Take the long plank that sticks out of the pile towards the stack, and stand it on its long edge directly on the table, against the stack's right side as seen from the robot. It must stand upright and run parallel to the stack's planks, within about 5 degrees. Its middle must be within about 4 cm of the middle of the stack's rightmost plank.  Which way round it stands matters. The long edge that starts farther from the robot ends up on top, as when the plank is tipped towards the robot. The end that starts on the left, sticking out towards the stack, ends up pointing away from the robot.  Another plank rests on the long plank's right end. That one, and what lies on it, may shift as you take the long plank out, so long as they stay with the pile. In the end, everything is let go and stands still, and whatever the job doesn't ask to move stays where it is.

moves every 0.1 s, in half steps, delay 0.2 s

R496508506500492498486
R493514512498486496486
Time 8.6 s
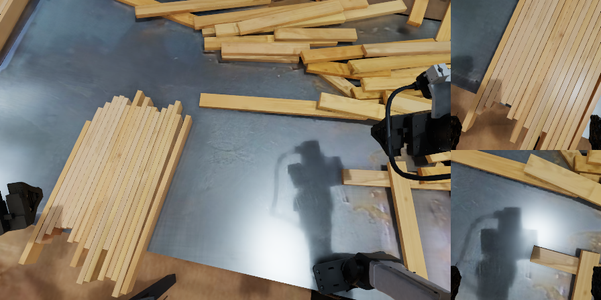C570 R583612300490589545599502516094 L406613267492588546598499518094

R484536529498472494492
R473550545498458492500
R465564556500454492500
R458564564502452494500
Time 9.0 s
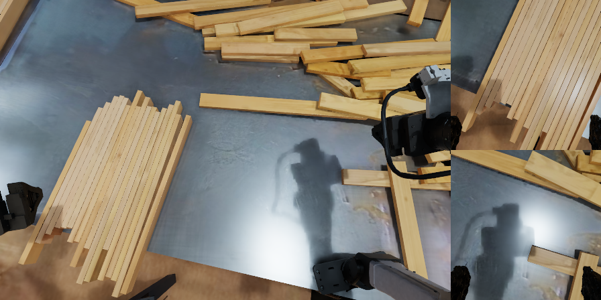C570 R583616301490590543598500522080 L406613267492588546598499518094

R461552560506458496500
R461548562506458496500
R459550562506458496500
R461548558506460498500
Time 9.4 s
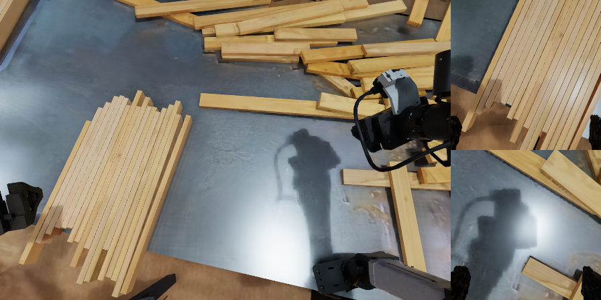C570 R578627309486592537591498540080 L406613267492588546598499518094

R459556556504460498500
R459556558504458498500
R459552554504460498500
R459556554502458498500
